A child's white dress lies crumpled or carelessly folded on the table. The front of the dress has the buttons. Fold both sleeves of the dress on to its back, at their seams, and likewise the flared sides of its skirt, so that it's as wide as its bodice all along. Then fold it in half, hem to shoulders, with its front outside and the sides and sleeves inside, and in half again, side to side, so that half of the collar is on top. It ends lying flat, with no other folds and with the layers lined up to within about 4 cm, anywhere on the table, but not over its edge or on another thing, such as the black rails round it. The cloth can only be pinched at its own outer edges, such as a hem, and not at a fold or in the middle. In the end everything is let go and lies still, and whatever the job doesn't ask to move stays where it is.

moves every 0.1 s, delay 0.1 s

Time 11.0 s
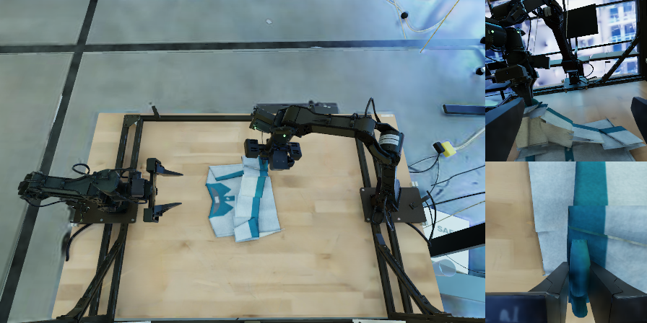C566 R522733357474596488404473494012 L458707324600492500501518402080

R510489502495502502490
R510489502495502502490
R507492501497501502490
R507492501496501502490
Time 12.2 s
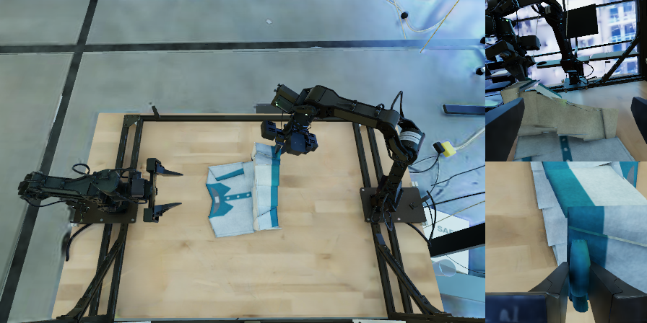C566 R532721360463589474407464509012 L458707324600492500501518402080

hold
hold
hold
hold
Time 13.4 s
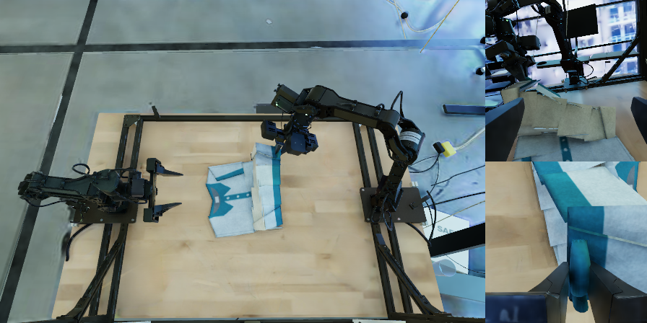C566 R532721360463589474407464509012 L458707324600492500501518402080

hold
hold
hold
hold
hold
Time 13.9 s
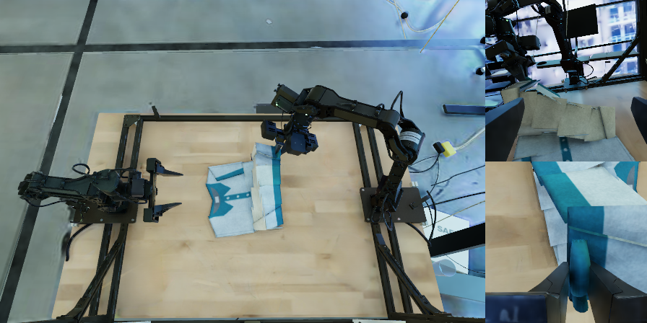C566 R532721360463589474407464509012 L458707324600492500501518402080

hold
hold
hold
hold
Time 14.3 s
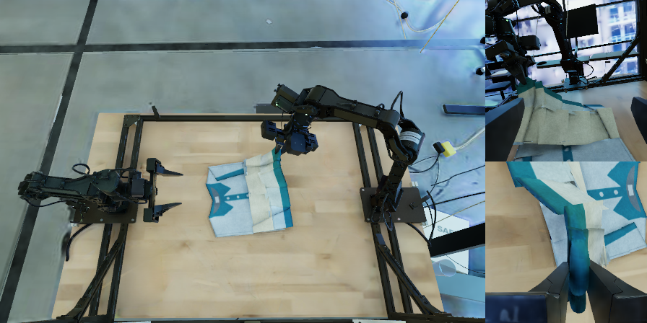C566 R532721360463589474407464509012 L458707324600492500501518402080

hold
hold
hold
hold
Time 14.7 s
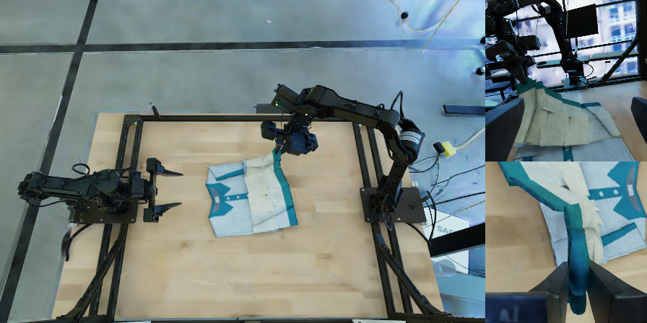C566 R532721360463589474407464509012 L458707324600492500501518402080

hold
hold
hold
hold
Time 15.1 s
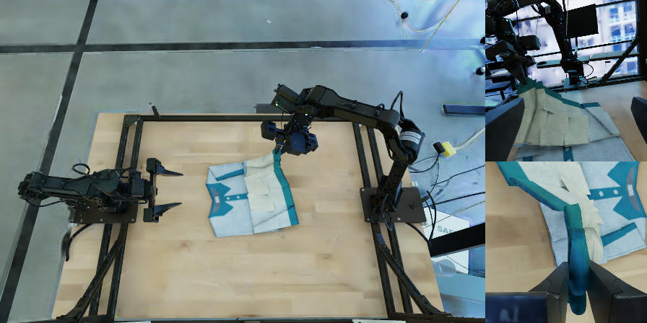C566 R532721360463589474407464509012 L458707324600492500501518402080

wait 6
L501501501502499503500
L503502503505498506500
L504502505508497509500
L506503506510497511500
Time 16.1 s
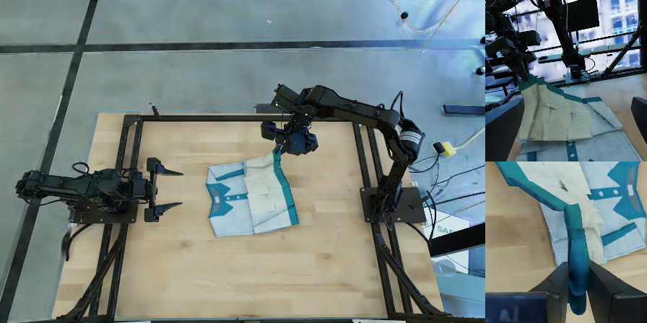C566 R532721360463589474407464509012 L459708325600498501502522402080

L507504508512497514500
L509505509513497517500
L510506510514497519500
L512508511515498521500
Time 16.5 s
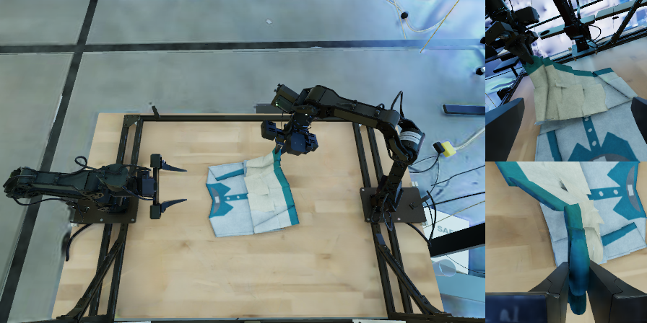C566 R532721360463589474407464509012 L461710328598519507499538407080

L513510513516499523500
L514512514516500524500
L515514515515502525500
L515516517514503526500
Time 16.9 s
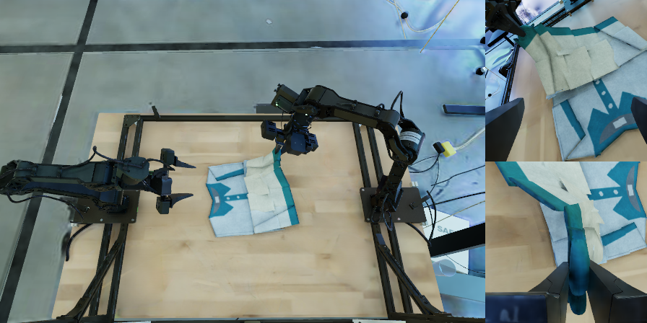C566 R532721360463589474407464509012 L466714333587547514484554417080

L514518518513503527500
L514521517511505528500
L514522518509506527500
L512524519508507527500
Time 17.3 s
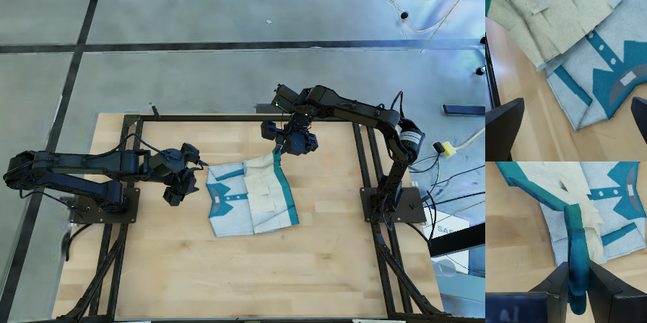C566 R532721360463589474407464509012 L471722340563575519457554428080

L511525518506507526500
L509526518504508525500
L507526518503508523500
L505525516501507522500
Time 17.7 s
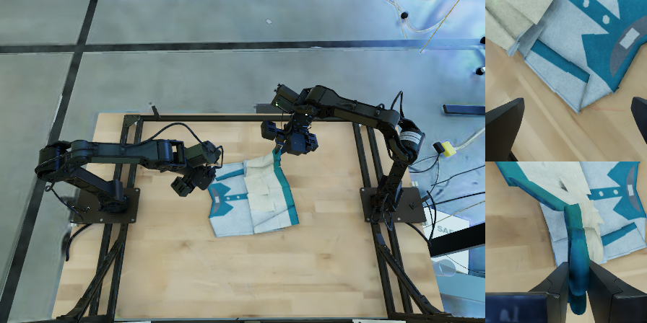C566 R532721360463589474407464509012 L475732348535592519433539437080

L504523514500507519500
L502522513499506517500
L501520511499505514500
L500515509499505511500
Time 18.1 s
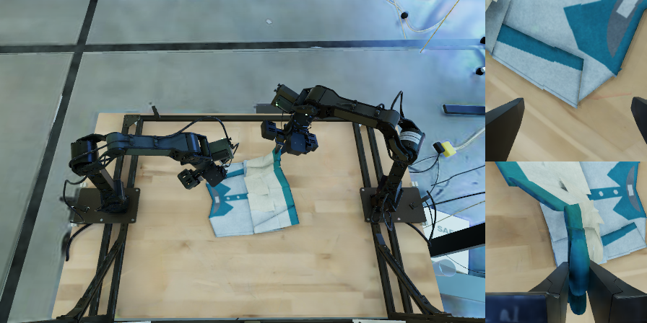C566 R532721360463589474407464509012 L476741353512598516420519443080

L500511506498504508500
L501507504499502505500
L501503501
hold
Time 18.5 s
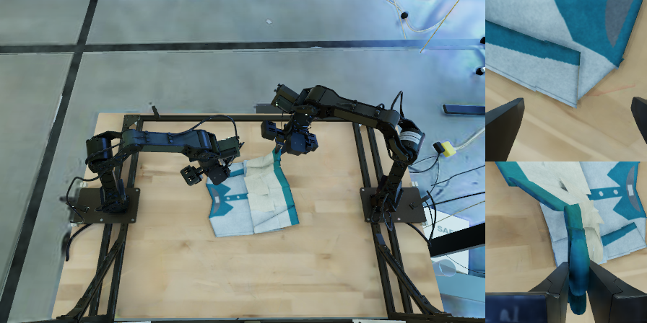C566 R532721360463589474407464509012 L476745355502599513416509447080

hold
hold
hold
L501507502500500500460
L501512505500500500460
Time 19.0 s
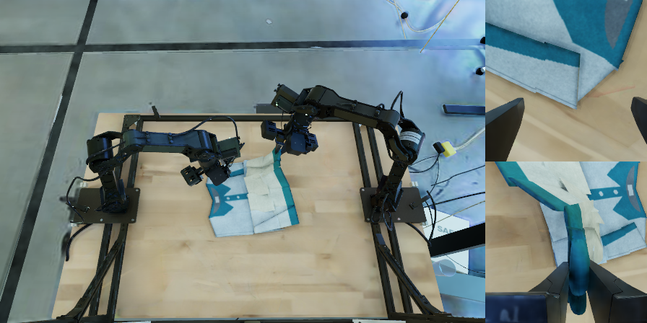C566 R532721360463589474407464509012 L476745355502599513416509447074

L501514504500500500461
L501508503500500500480
L501507502500500500491
L500507501
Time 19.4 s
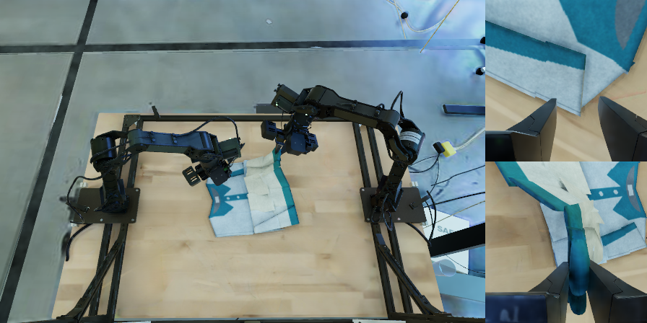C566 R532721360463589474407464509012 L476749356502599514416509446029

L500507500
L500506500
L500505501
L500505501
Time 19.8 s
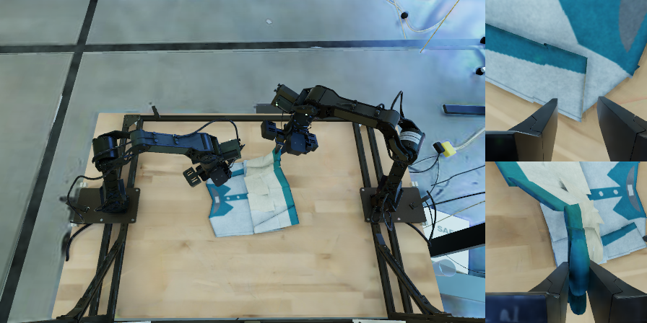C566 R532721360463589474407464509012 L477752357503599514416510446028

L500506500
L500505500
L499502500
hold
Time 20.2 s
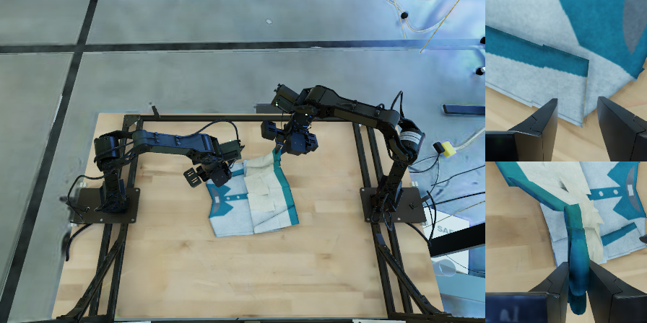C566 R532721360463589474407464509012 L477753357503599514416510446028

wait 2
L500504500
L500507501
L500508500500501501500
L500507500
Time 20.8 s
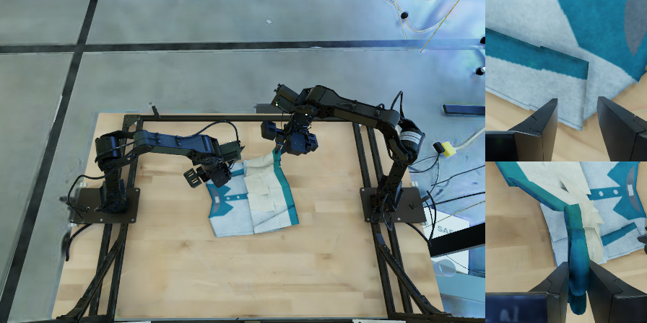C566 R532721360463589474407464509012 L477755357502599514416509447028

L500505500
L500505500
L500505500
L500505500
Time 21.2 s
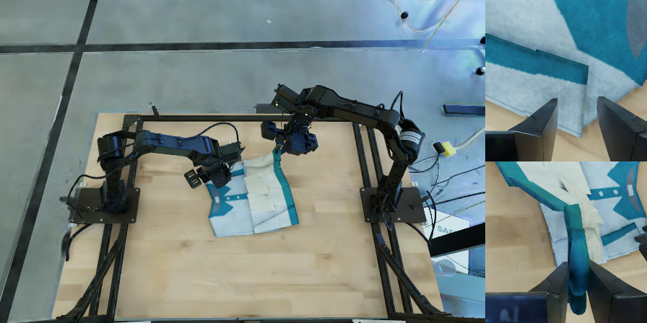C566 R532721360463589474407464509012 L477757357502599513416509447028

L500503500500500500472
L500501500500500500472
L499500500500500500484
L499500500500500500489
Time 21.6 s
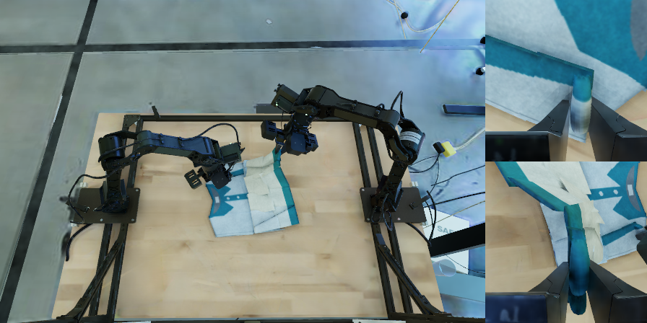C566 R532721360463589474407464509012 L477758357502599513416509447012

L499501500500500500489
L500500500500500500489
hold
hold
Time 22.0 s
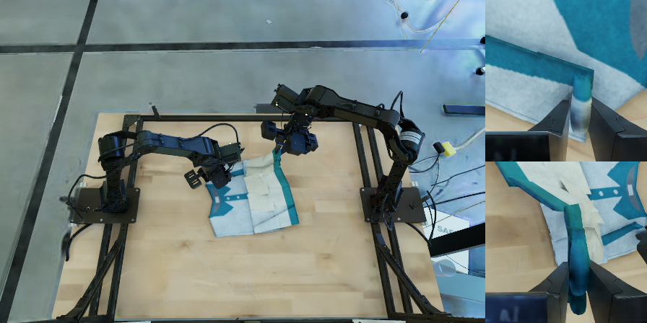C566 R532721360463589474407464509012 L476758357502599513416509447012

hold
hold
hold
R502496500499501501490 L502495501497501498490
R505491502497501502490 L504489502494501495490
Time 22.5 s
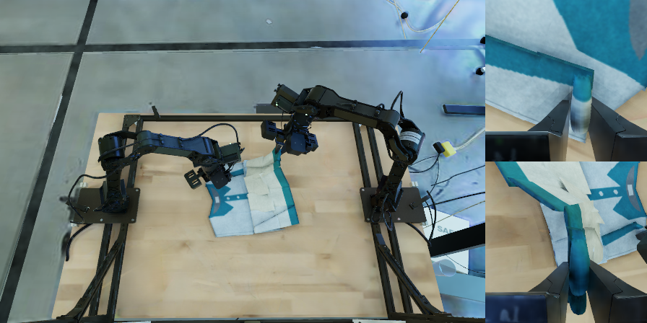C566 R532721360463589474407464509012 L476758357502599513415509447012

R506489503496502502490 L505486503492501494490
R506489503496502502490 L505485503492501494490
R504492502498502502490 L505488503495500495490
R504492503498502502490 L504488503495500495490
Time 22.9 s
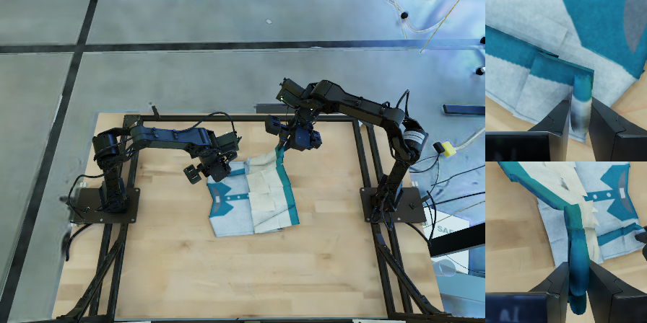C566 R534717361460587471408462513012 L478753358510599503416510447012

R504491503497502502490 L504486503495500495490
R505490503496502502490 L504485503494500494490
R505489503497503503490 L504485503494501493490
R504490503498502503490 L504486503494501494490
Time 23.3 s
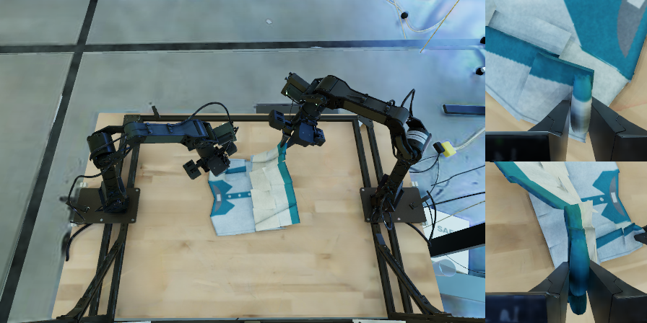C566 R536713363457585469410460517012 L479748359517598496417512446012

R504491503497502502490 L504486504495500495490
R503490503497502502490 L503486504495499495490
R504490504497503502490 L503485504495500494490
R504490504497503502490 L502485504495500494490
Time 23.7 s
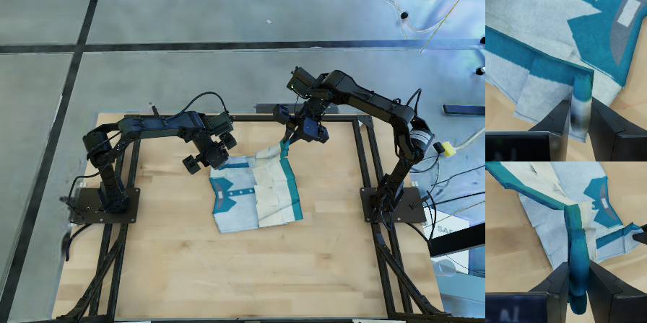C566 R537709364453582467412458522012 L481743361524596488418514444012

R504490504497503502490 L503484504495500494490
R503493503 L502489503496499496490
R503493503498502502490 L502489503496500496490
R503491503498502502490 L501487504496500495490
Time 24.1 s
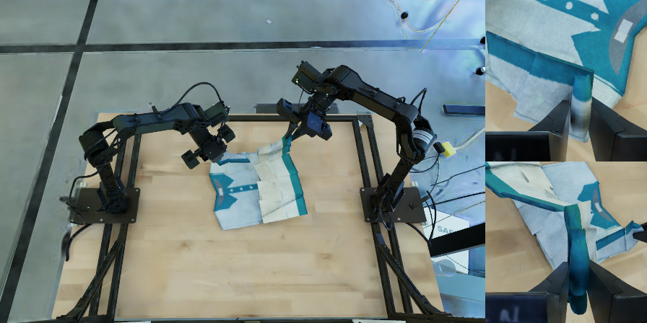C566 R539706365450580467414457526012 L481738362531594483420516443012

R504491504497502502490 L501484504496499494490
R503490504498502503490 L501484504496499495490
R503490503498503503490 L501485505496499495490
R504491504497503502490 L501485504495500495490
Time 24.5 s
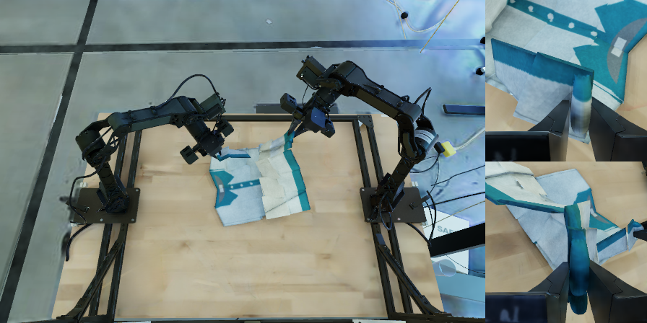C566 R540703367446577466416455531012 L482733364538590478421518441012

R502493503 L501489503497500497490
R502493503498502502490 L501488503497500497490
R502493503498502502490 L500488504497499497490
R503491504498503503490 L500486505496499496490
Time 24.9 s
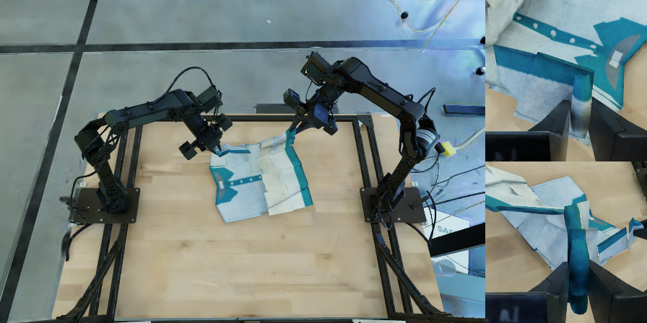C566 R541699368443575465418454535012 L482728365542587474423519439012

R503491503498503503490 L500485505496499496490
R503492504498503502490 L500484505496499496490
R504492504497503502490 L500484505497499496490
R504490504497503502490 L500485505497499496490
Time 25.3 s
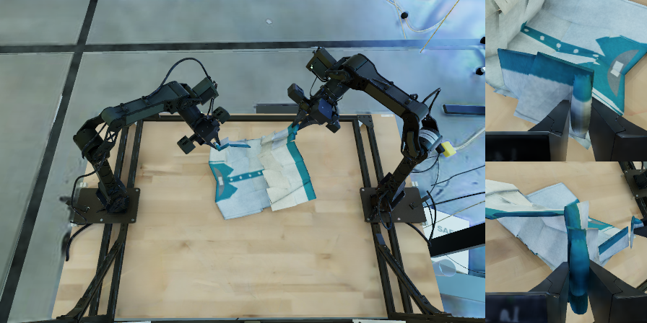C566 R542696370440572465421453539012 L482722368547583470425520437012

R502492503498502502490 L500489504497500496490
R502493502498502502490 L499488504497500497490
R503493503498503502490 L499487505497499497490
R503491504498504503490 L499485505497499497490
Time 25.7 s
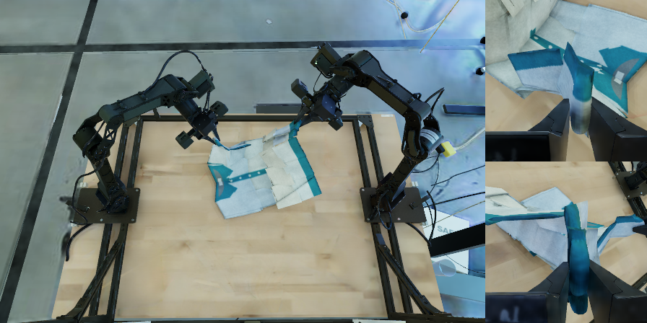C566 R543693371437569465424452543012 L482717369551579467427521435012

R503491503498503503490 L498486505497499497490
R503492503498503503490 L498486505497499497490
R503491503498503503490 L498486505497499497490
R504491503498504503490 L498486505497499497490
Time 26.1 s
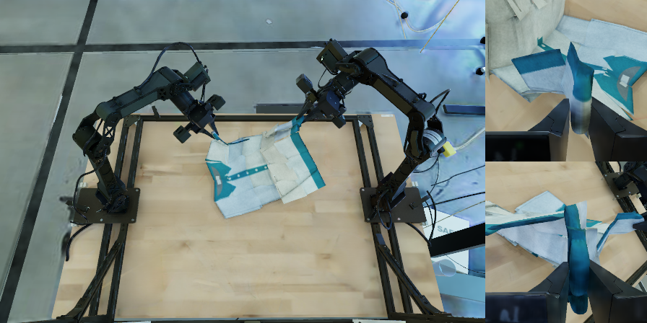C566 R545690373432566467428450548012 L481712372555575465429521433012

R503492503498504502490 L498486506497499497490
R502495502498502502490 L499490504498500497490
R502494503498502502490 L499489504498499497490
R504492503498503502490 L498488504498498497490
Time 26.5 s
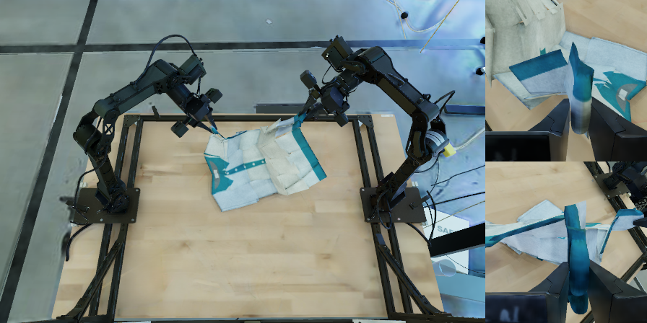C566 R546687374429563468432450553012 L480707374559572463430521431012

R504490504498504502490 L497486505498498497490
R504490503497504503490 L497485505498498497490
R504489503497504503490 L497484505498498497490
R504490503497503503490 L498486505498499497490
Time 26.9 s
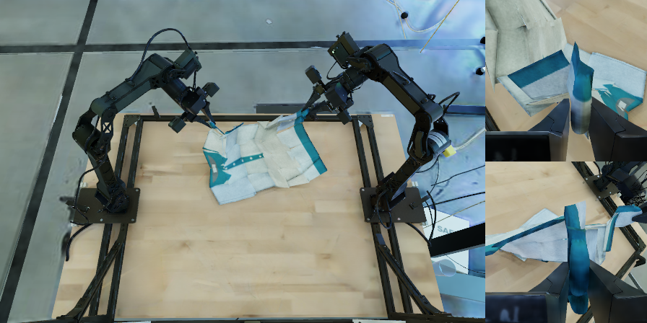C566 R548684375425559470436449558012 L479702375563568462433522429011

R504490504498503503490 L497486505498498497490
R503491503498503503490 L497487505498498497490
R504490503497504502490 L497486504499498497490
R504489504497504502490 L497485504500497496490
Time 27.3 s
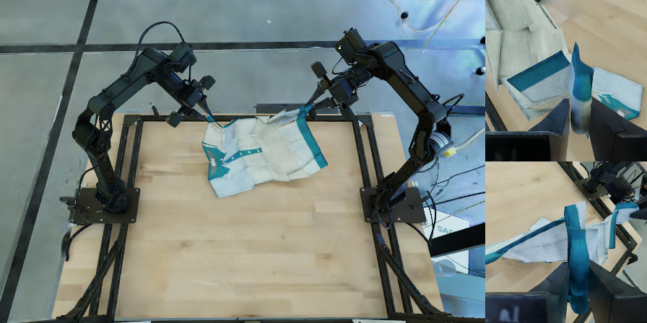C566 R549680377422556471441449563012 L478697378566565462436523427011

R504489504498504503490 L496486503500496497490
R504490504497504503490 L495485504500496497490
R505489504497504502490 L496485504500497496490
R505489504497504502490 L496485504500497496490
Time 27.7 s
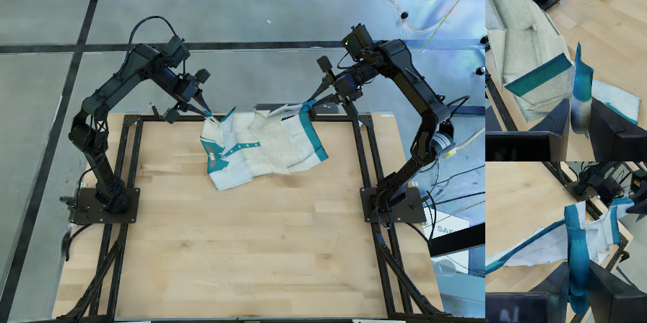C566 R551676378419552474446450568012 L477691379571562466441526424011

R504490504497504503490 L496485503499496497490
R503492503498503502490 L496487503500497497490
R503492503498503502490 L495488503500497497490
R503492503498502502490 L494488502500497497490
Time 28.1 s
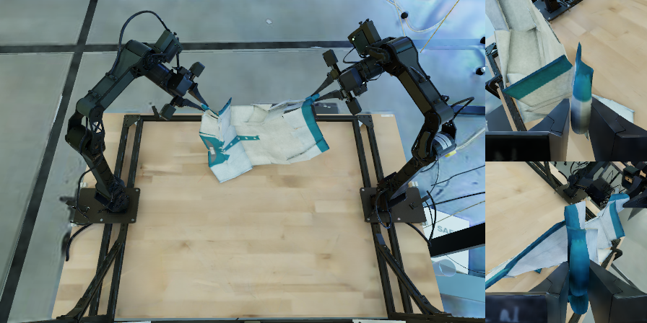C566 R553672380416549476451451572012 L475686381575558469446527421011

R503492503498503502490 L493486502500496497490
R504492503499503501490 L493486503500496497490
R504492503498503501490 L493485503500497497490
R503491503498503502490 L493486503501497497490
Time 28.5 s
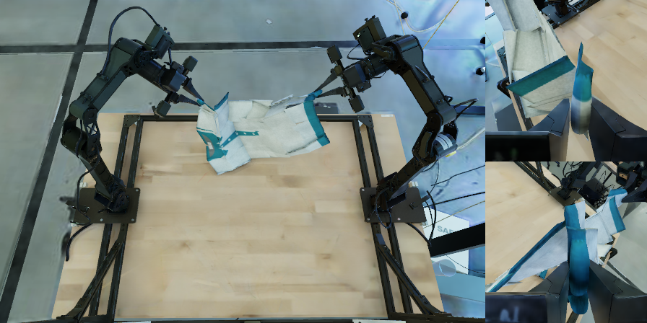C566 R554669381414546479455452575012 L472681382579555473451530418011

R503492503498503502490 L493486502501497497490
R503492503498503502490 L493487503500496497490
R502495502 L495491502500497498490
R502495502499501501490 L495490501500498498490
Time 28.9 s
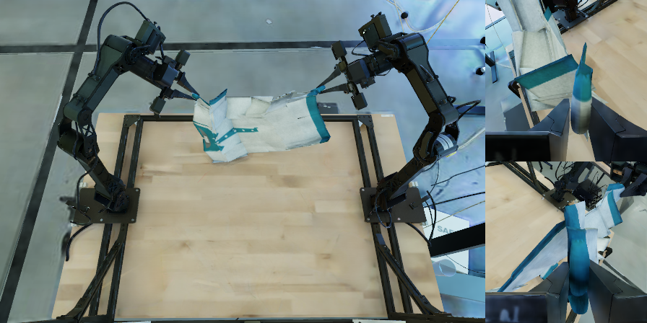C566 R555666382412544481459453579012 L469676383582553477456532416011

R502494502498501501490 L493488502500497498490
R503493503498502501490 L491487503501496498490
R503494503498503501490 L491487502501496497490
R503493502499503501490 L492487502500497497490
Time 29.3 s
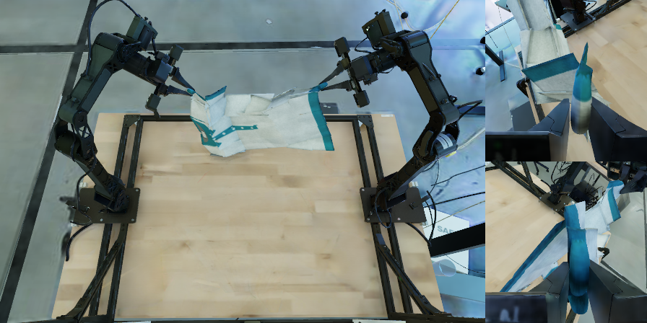C566 R556664383411542482462454580012 L467672384584551481460534415011

R502494502499502501490 L492487502500497497490
R502493502498502501490 L492486502501496497490
R503493502498502501490 L492487502501496497490
R502496502 L495491501501498498490
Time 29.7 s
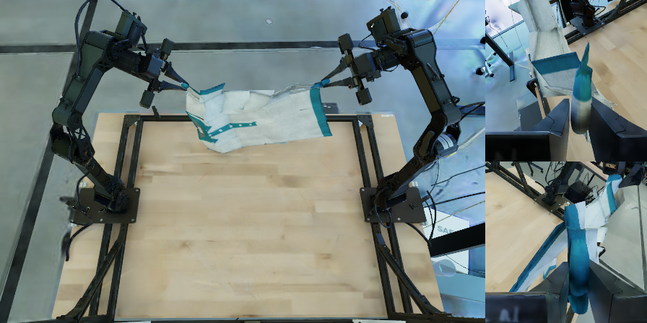C566 R557661384410541484465455582012 L463667385587547486466535413011

R501497502499501501490 L495492501500498498490
R501496502499502501490 L494491501500498498490
R502496502 L494490502501497498490
R502496501499501501490 L494491501501497499490
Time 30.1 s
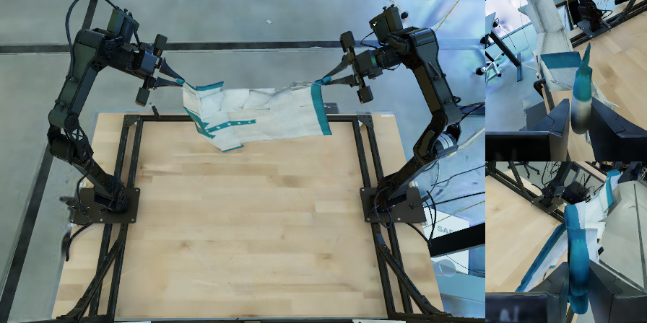C566 R558660385409540486467457584012 L461664386589545489470537412011

R501496501 L495493501500498499490
R501497501499501501490 L495493501500498498490
R501497501 L496494501
R501498501499502501490 L496494500501498499490
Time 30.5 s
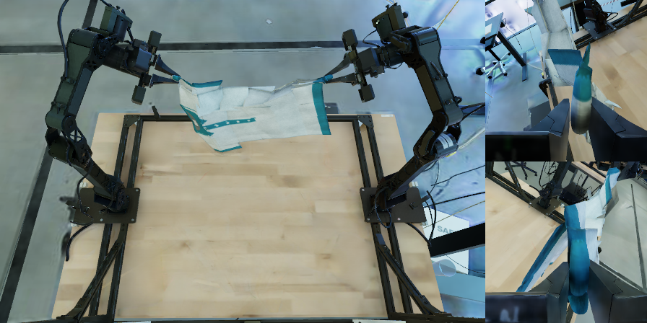C566 R558659385409539486469457585012 L459661387590543492474537411011

R501497500 L497495501
R500498501 L497495501
R500498501 L497495500501499499490
R500498501 L497496501
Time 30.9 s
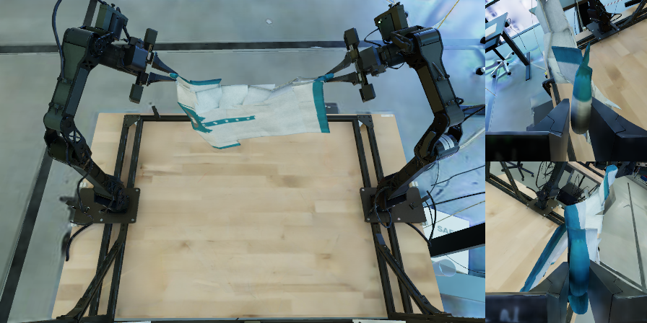C566 R559658386408538488471458586012 L458659387590543494476538411011

R501499501499501500490 L498497501500499499490
R501499501 L498496500
R501499501 L498496500500499499490
R500498500 L498496500
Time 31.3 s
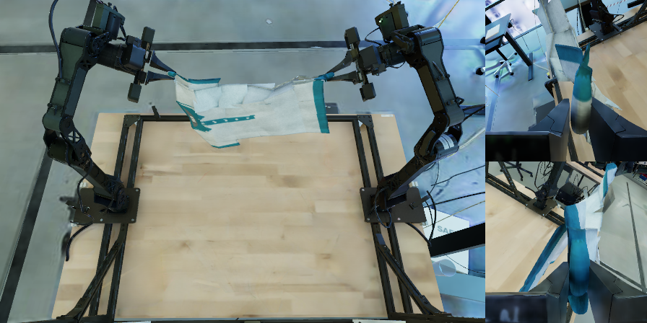C566 R559658386408538488471458586012 L457658387591542495477539411012

R500498500 L498497501500499499490
R500499501499501501490 L498496500
R500498501 L498496500500499499490
R501498500 L497496500
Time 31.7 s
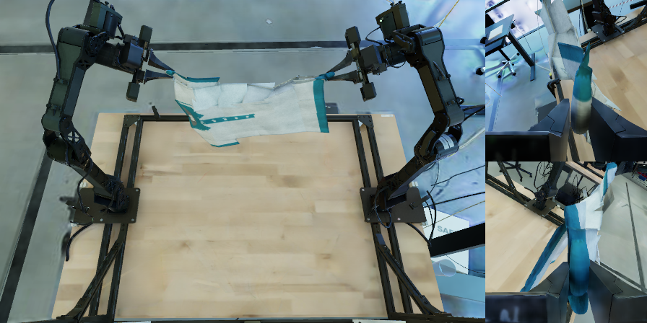C566 R559657386408538489472458587012 L456657388591541496479539410012

R501498500 L497497500501499499490
L499497500
hold
hold
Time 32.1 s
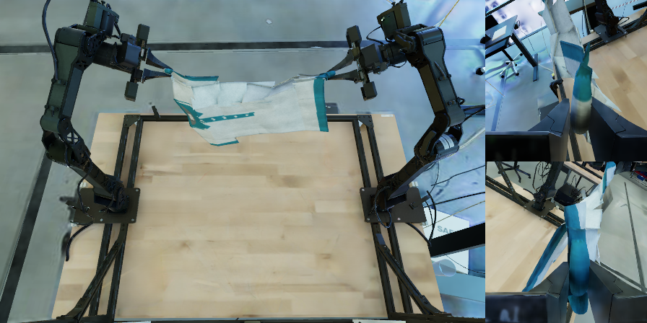C566 R560656386408537489473459587012 L455656388592540498480540410012

hold
hold
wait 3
R500506498501499499490 L500501498498499500490
R500512496502498499490 L500502496496499500490
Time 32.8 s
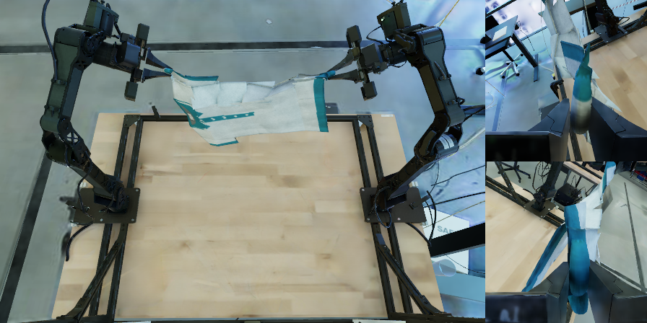C566 R560657386408537489473459587012 L455656388592540498480540410012

R500515495503497498490 L500502495495499500490
R500514495503497498490 L499502495495499500490
R500514495503497498490 L499501496495499500490
R500514494503497498490 L500501496494499500490
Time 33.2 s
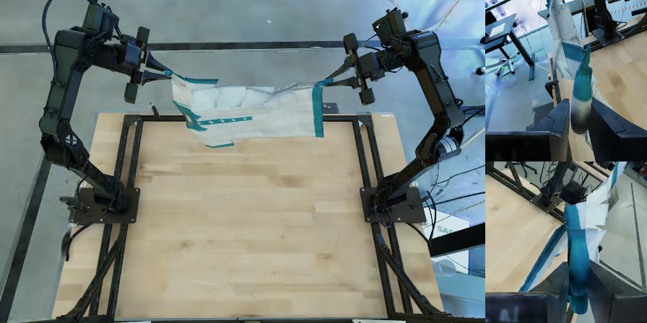C566 R560662384409540486468456584012 L455656386592540496482534408012

R500514495503497498490 L500502495495499500490
R500511496502498499490 L500502496496499500490
R500511495502497498490 L500502496496499500490
R500512494503496497490 L500502494495499499490
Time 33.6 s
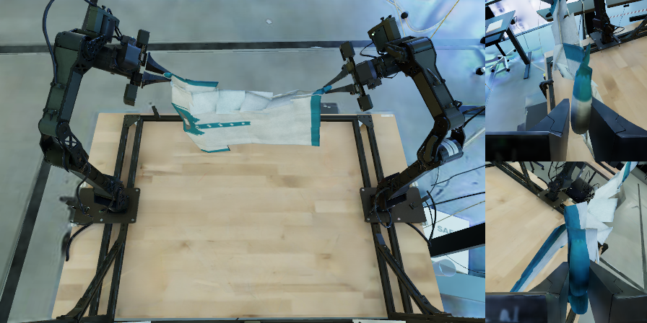C566 R560667382411542484464454581012 L455657384592539495483528405012

R500513492503496497490 L499503493494499499490
R500514493503496497490 L499503494495499500490
R499514493502496497490 L500502494495499500490
R500514493503496497490 L500502493494498500490
